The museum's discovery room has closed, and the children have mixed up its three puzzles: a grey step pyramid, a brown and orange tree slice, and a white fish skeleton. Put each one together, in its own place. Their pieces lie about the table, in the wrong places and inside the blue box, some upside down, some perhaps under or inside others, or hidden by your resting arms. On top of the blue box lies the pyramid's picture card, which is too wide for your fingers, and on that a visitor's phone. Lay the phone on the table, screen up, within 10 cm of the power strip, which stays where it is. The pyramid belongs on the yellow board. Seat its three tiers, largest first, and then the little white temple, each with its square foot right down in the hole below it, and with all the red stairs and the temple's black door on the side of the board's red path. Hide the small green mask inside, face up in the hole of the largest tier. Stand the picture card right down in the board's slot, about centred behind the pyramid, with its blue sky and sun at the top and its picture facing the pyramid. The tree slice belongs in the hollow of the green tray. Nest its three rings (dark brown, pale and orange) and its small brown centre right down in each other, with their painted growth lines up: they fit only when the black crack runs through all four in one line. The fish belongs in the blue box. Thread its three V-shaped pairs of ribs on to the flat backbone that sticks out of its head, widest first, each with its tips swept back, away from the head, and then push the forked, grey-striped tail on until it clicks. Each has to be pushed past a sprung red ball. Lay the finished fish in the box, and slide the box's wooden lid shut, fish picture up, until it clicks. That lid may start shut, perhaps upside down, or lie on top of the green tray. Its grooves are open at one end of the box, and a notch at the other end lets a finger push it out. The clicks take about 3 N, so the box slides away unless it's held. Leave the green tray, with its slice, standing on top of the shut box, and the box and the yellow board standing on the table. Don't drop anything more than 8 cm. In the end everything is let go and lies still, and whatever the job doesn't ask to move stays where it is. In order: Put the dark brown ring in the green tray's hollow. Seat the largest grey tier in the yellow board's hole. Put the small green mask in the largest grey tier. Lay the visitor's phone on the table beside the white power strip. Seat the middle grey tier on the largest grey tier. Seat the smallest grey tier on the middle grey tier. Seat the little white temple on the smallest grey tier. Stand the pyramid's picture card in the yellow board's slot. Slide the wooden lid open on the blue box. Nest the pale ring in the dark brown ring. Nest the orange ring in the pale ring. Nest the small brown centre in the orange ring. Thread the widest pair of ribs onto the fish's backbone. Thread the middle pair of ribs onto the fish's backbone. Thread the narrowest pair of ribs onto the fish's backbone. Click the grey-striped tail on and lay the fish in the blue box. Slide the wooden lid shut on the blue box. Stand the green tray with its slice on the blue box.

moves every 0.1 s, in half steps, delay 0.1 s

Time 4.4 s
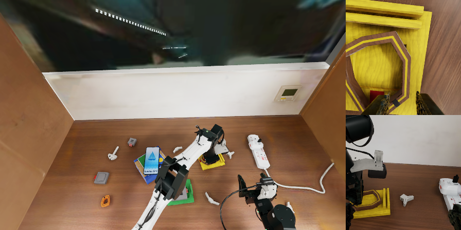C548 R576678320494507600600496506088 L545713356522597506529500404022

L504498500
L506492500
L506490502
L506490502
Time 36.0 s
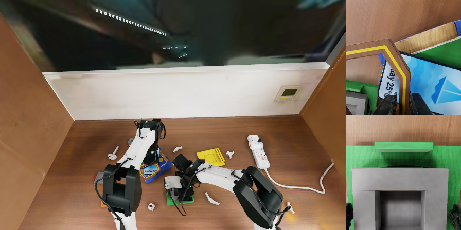C548 R499719319466594496489500599088 L463690341481598493476502597008

hold
hold
hold
R500500498500502500478
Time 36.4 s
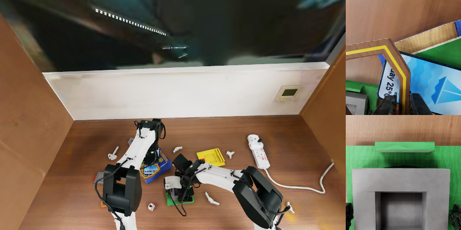C548 R499720319466594496489500599088 L463690341481598493476502597008

R500500498500502500478
R500500500500502500489
R500500500500502500489
R500500500500500500489
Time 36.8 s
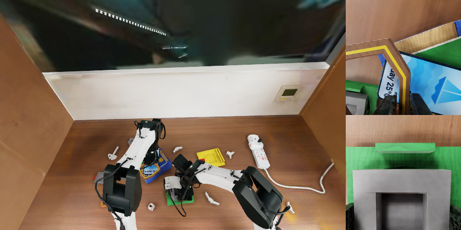C548 R498720319466594496490500599078 L463690341481598493476502597008

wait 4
R492474508506500504490
R485448515510500510490
R495430524512504507490
R506412534514506503490
R512414542514524505490
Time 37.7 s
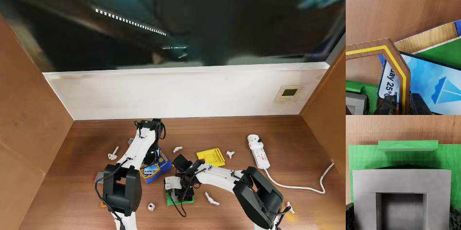C548 R500719318468595495490501599078 L463690341481598493476502597008

R508422548516538509490
R516432551513550511490
R526442551508556510490
R534452548506560508490
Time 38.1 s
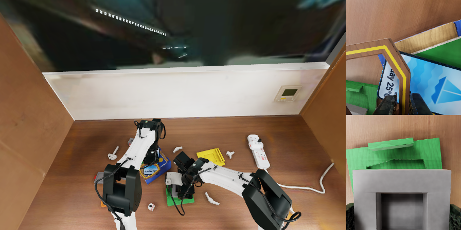C548 R501713321467594503504498600078 L463690341481598493476502597008

R534452548506560506490
R534452547508560506490
R534450550508560508490
R536452550508560508490
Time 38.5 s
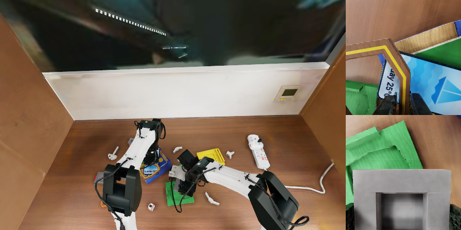C548 R506711325469594511531499595078 L463690341481598493476502597008

R536452552508562508490
R531440559512562509490
R523428567517562513490
R529432563515562511490
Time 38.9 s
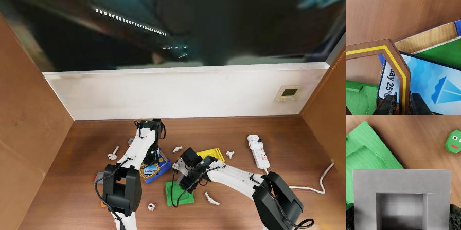C548 R510709329473594519555499583078 L463690341481598493476502597008

R535436558512562509490
R537452558510562506490
R539468558508562502490
R535464560510562502490
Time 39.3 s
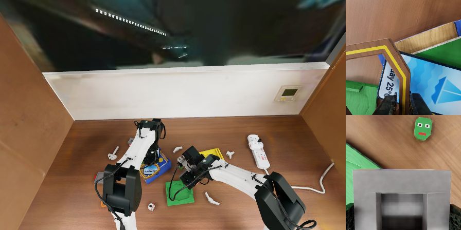C548 R515708333479595525576500565078 L463690341481598493476502597008

R535462562510562504490
R535462562510562504490
R537464562510562504490
R537464562512562501490
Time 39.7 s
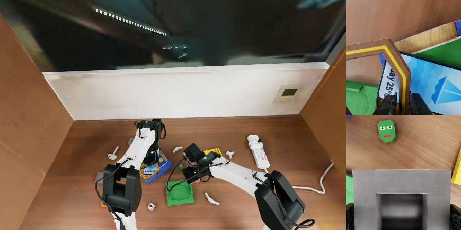C548 R519707337487595529591499542078 L463690341481598493476502597008

R537464560512562501490
R539464560512562501490
R541464562514562503490
R541464562514562501490
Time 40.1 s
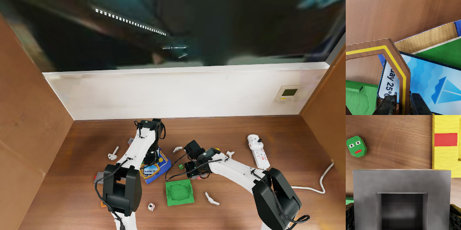C548 R523707341495595531598498520078 L463690341481598493476502597008

R541466560512562501490
R541468560514562501490
R543466560514562501490
R543466558514562499490
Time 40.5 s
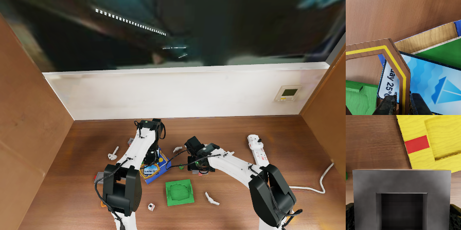C548 R529706346505595531599498489078 L463690341481598493476502597008

R543468560514560499490
R543470560516560499490
R545470558516562499490
R547470556516562499490
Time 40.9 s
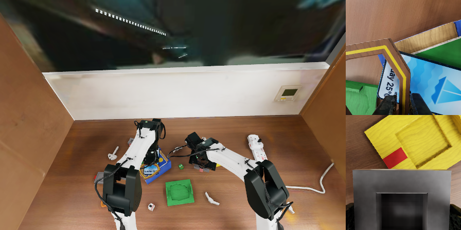C548 R533706350514595528593497463078 L463690341481598493476502597008

R545470556516560499490
R547472556516560499490
R547474556516560497490
R546478554514560497490
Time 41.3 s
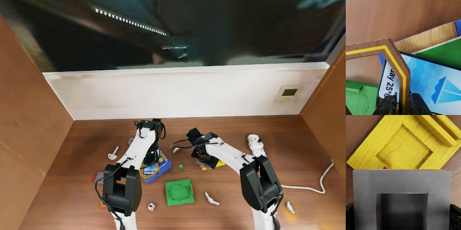C548 R538707354522595523579496439078 L463690341481598493476502597008

R546478554516560497490
R546482554516560497490
R546482550516560495490
R546488550516560495490
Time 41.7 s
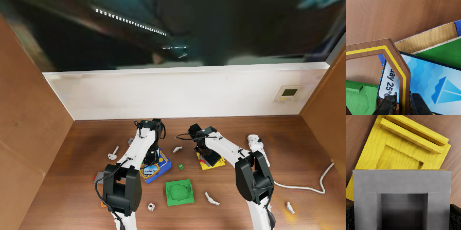C548 R543708359528595516559496420078 L463690341481598493476502597008

R544492548516560495490
R540500542514558495490
R536504538514558495490
R529498531514542495490
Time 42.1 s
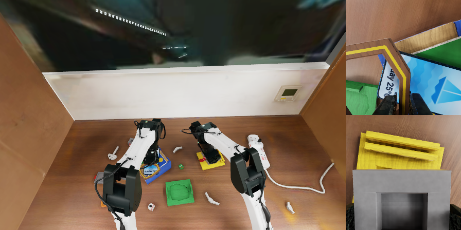C548 R546711362533594508535496407078 L463690341481598493476502597008

R519494525514526495490
R511490520512514497490
R509492520510508498490
R507498514508504498490
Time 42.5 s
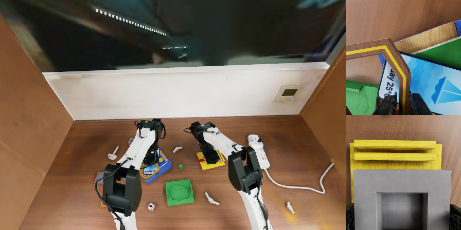C548 R547713363534594505523497403078 L463690341481598493476502597008

R505502512506502498490
R506506506
R506508504
R504506504
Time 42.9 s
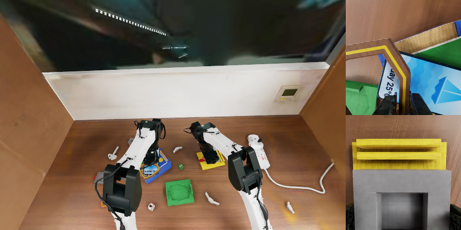C548 R547714364533594507522499403078 L463690341481598493476502597008

R506504504
R504500504
R506498504
R506498506
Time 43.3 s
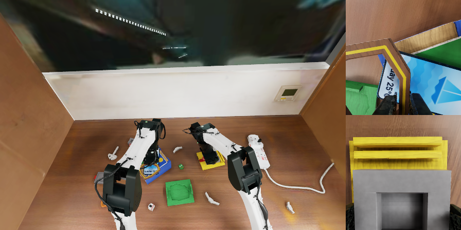C548 R547715363533594506522499402078 L463690341481598493476502597008

R506498506
R506496506
R506496506
R506494506
R506494506
R504494506
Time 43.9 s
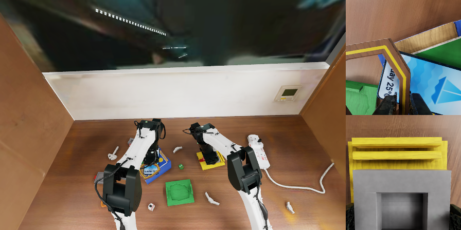C548 R547716363534594507522499402078 L463690341481598493476502597008

R502496504
R500496504
R500496504
R500496504
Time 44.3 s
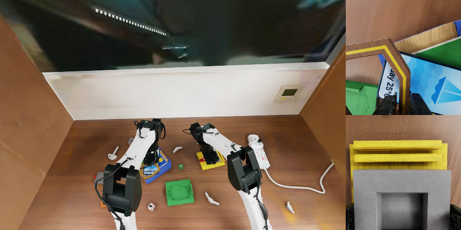C548 R547715364535593507522499402078 L463690341481598493476502597008

R500496504
R498496504
R500498504
R500498502
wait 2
R498506500
R498512502498498502490
R498516500
R496516500
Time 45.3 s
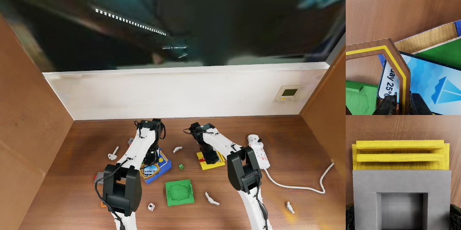C548 R547716364535593508522500402078 L463690341481598493476502597008

R496514498
R496514498
R496510498
R498510496
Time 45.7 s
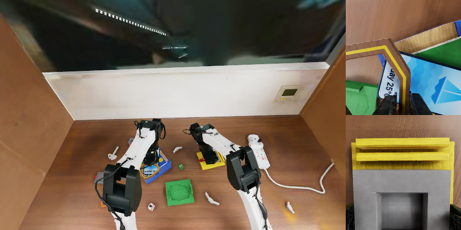C548 R547717365535593508522500402078 L463690341481598493476502597008

R498508496
R498506496
R498506496
R498506496
R498506496
R498506496
R500506496
R500506496
R500504496
